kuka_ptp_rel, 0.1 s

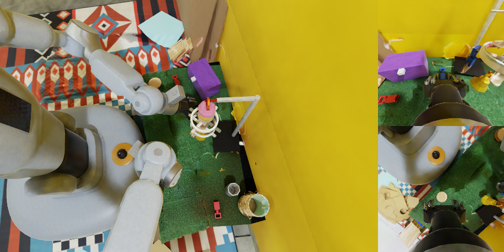R joints 20 45 -81 111 -3 -23 -66, 368 -141 68, 1 0 -100, 72 69 0, 72. L joints 38 -61 27 -98 -76 23 -63, 561 104 16, 71 4 -71, 5 -100 -1, 40. Camera 422 -247 848, 7 34 -94, 98 -19 0

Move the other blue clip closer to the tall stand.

R: GRIP(72.4)
L: GRIP(38.5)
